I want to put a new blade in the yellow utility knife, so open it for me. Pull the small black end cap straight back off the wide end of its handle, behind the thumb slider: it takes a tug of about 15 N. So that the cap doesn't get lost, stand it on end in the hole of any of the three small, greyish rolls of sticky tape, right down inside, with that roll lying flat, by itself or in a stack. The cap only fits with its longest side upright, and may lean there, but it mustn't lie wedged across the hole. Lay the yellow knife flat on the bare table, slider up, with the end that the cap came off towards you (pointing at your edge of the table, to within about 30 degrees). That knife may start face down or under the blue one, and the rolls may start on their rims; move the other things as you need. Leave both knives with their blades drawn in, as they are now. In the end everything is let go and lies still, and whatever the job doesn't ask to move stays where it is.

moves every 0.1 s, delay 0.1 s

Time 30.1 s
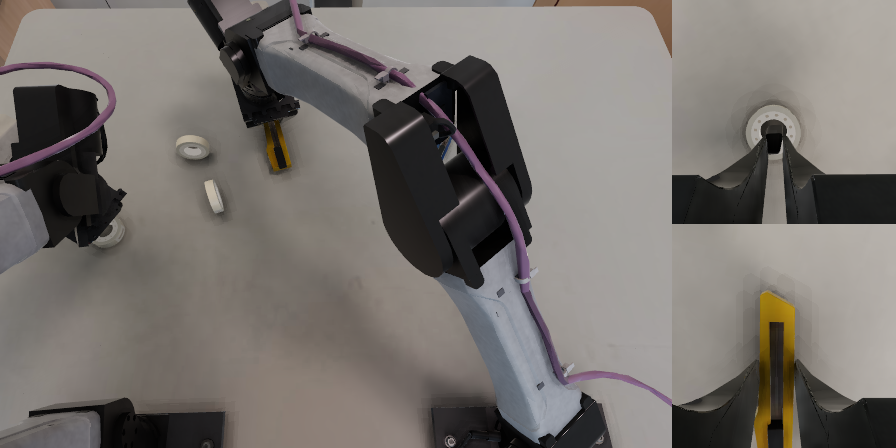C567 R471639358488586549596498529026 L413632311443575535550498587010

R504509502496500501490 L502508499497501499491
R504509502497500501490 L502509498496501499491
R505508502497500501490 L501506499
R505508502497500501490 L501505500498500499491
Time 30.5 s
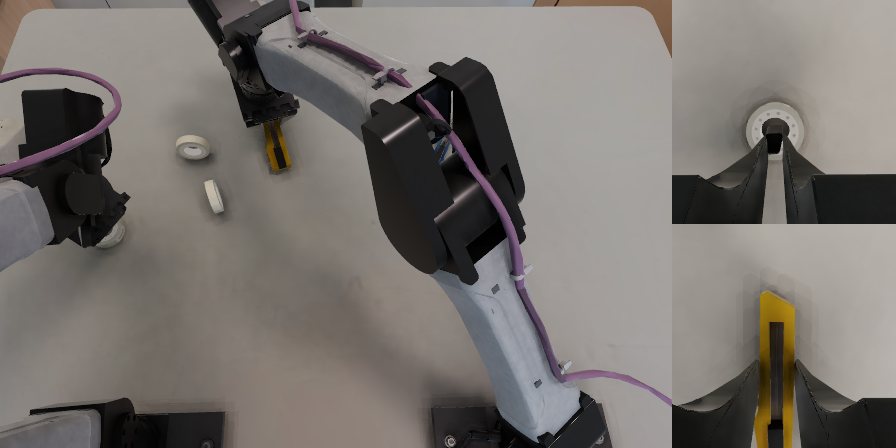C567 R471639358488587547596498529026 L413635310444576532550500586010

R505508502497500501490 L501506500497500499491
R505509502497500501490 L501506500
R504508502 L500504501
R502505501 L500503502499500500491
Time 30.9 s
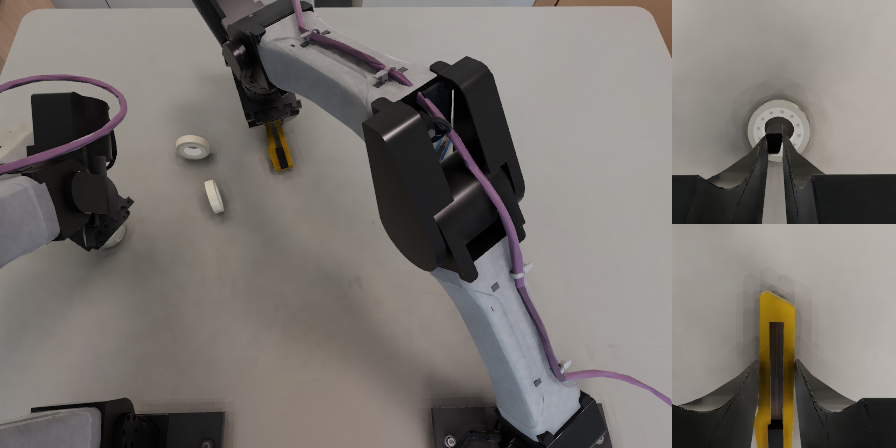C567 R471641359487588546596499529026 L413637309445578530550503586010

L500502502
R499499499 L500501502
L500499503
L500499503
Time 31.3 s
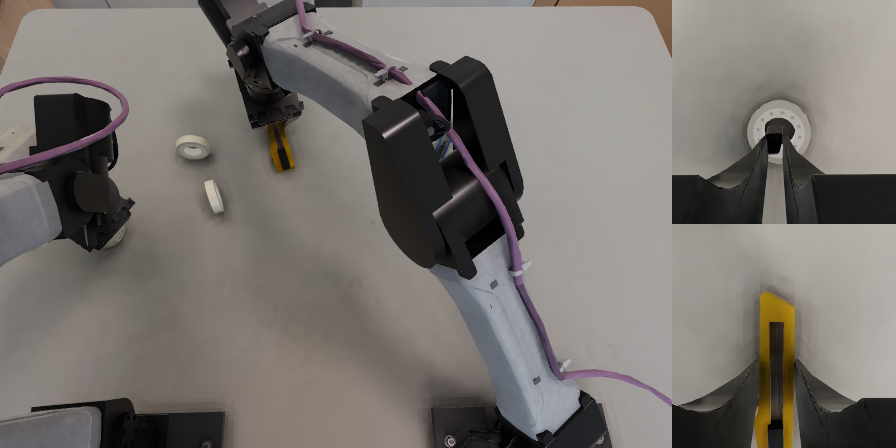C567 R472642359487589544596500529026 L413638309445578529550504586010

L500499502
L500499502
L500499502
L500499503
L500499503
L500499502
L501499502
hold
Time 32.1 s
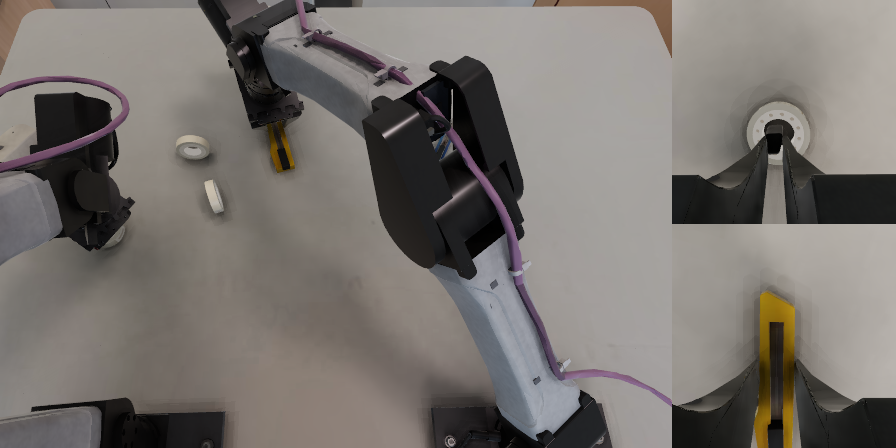C567 R472642359487589544596500529026 L413638309444578529550504586010

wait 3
R500499500500501500522 L500499501500500499520
R500499499500500500522 L500499501500500499520
R500499500500500500519 L501499501500500500516
hold
hold
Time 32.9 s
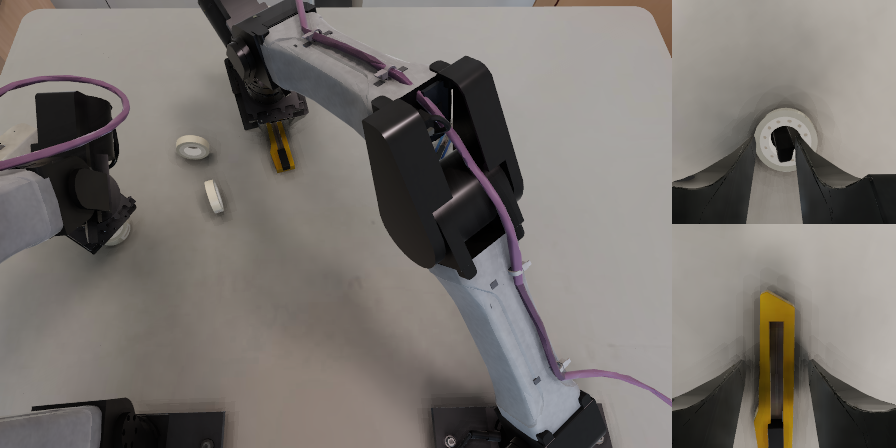C567 R472642359487589544596500529046 L413639310445578529550504586029

hold
hold
R499491501502501501500 L499491503504500500500
R498483502503501502500 L499483505507500501500
R498469503505501504500 L499469508513500501500
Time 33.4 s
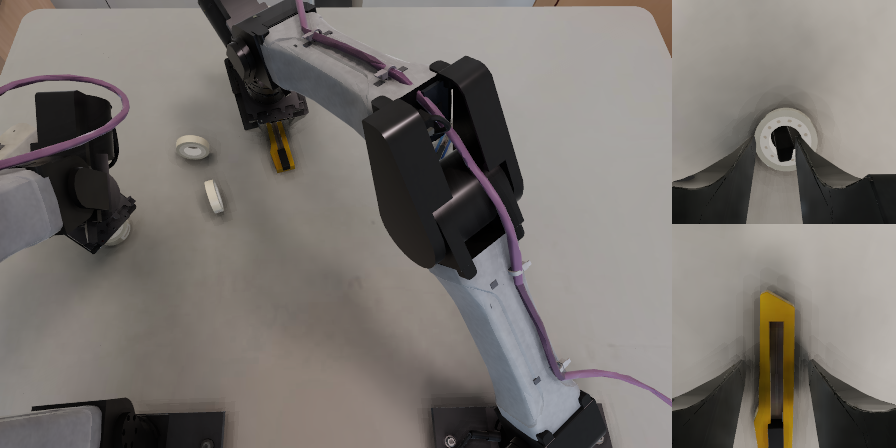C567 R472642359487589544596500529046 L413638310445578529550504586029

R498454504507500505500 L498457510517500502500
R504442499507500505500 L492453503514500501500
R511438494506501504500 L487454494508500501500
R514449492504501503500 L485462492505500501500
